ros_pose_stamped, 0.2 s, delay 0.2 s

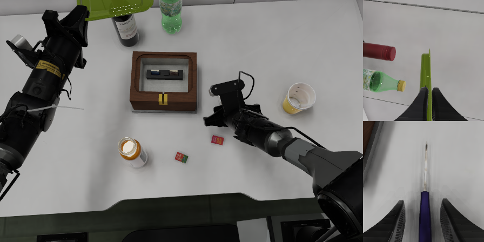R 347 -122 35, 45 10 -88, 21 -98 -1, 34. L 466 187 325, 95 -30 -13, 16 7 99, 3. Camera 97 7 862, 26 -1 -97, -4 -100 0
right_pose: {position: {x: 0.3473, y: -0.1224, z: 0.0354}, orientation: {x: -0.965, y: -0.102, z: -0.239, w: 0.029}}
right_gripper: {position: 0.0335}
left_pose: {position: {x: 0.4658, y: 0.1866, z: 0.3248}, orientation: {x: 0.580, y: 0.478, z: 0.359, w: 0.553}}
left_gripper: {position: 0.0034}

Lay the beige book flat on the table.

right_pose: {position: {x: 0.4068, y: -0.0939, z: 0.1334}, orientation: {x: -0.944, y: 0.017, z: -0.328, w: 0.012}}
right_gripper: {position: 0.0339}
left_gripper: {position: 0.0000}
